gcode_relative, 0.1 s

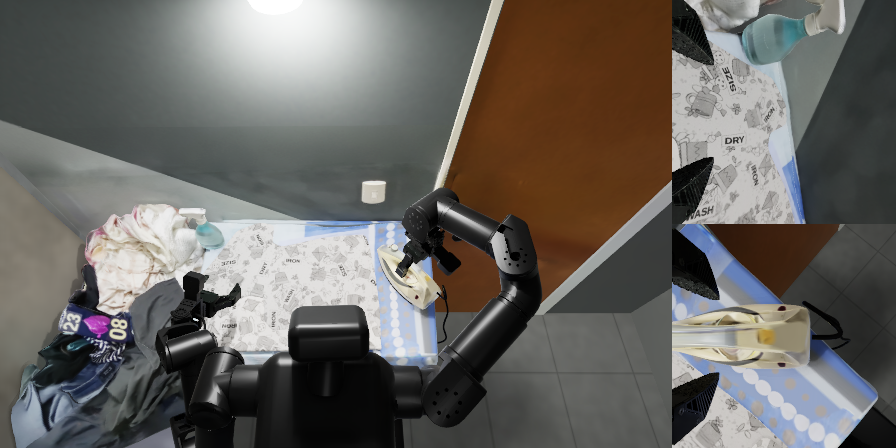R 425 -256 117, 0 0 -100, -65 76 0, 80. L 383 338 130, 80 -21 -56, -26 -97 -1, 95. Camera -139 -36 1332, 51 2 -86, 1 -100 -2

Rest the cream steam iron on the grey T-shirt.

T1 G91 G1 X0.4 Y0.1 Z0.2 A0.0 B0.0 C0.0 S48.2
